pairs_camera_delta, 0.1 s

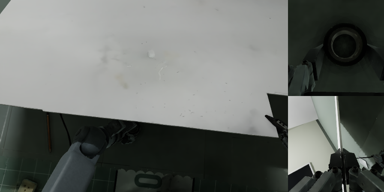R 345 62 819, -63 -60 50, -5 67 74, 4. L -48 131 1188, 40 -4 91, 58 79 -22, 58. Camera 1199, 0 -27 -96

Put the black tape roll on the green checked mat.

R: position x=+0 y=+0 z=+0 grip=-4 | L: position x=-12 y=+14 z=-30 rotation rx=+0.5 ry=+0.2 rz=+0.0 grip=-41
